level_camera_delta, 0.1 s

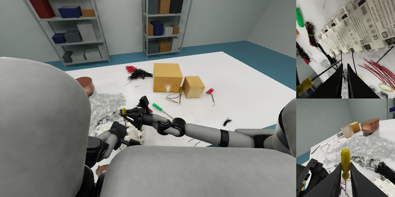R -104 424 290, -97 4 24, 24 37 90, 17. L -122 495 236, 13 82 56, -43 55 -72, 8. Base. Camera 573, 1 73 69, 100 -1 0

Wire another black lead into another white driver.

R500500500500500500483 L500500494498500500499 B500500500
